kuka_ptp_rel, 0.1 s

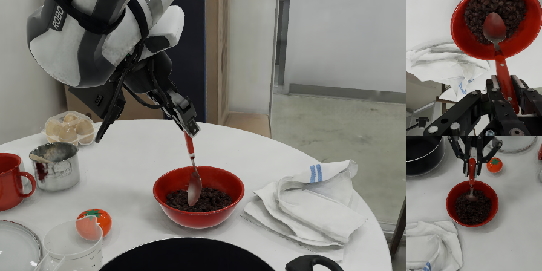R joints 45 57 -57 -98 15 121 103, 617 -127 183, -20 -51 -84, 92 -39 1, 16. Camera 210 422 485, 51 -75 -42, -82 -57 0

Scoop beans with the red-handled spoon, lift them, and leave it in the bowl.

PTP_REL {A1 0.02, A2 0.32, A3 0.26, A4 0.15, A5 0.19, A6 0.06, A7 0.24}
GRIP(0.0)
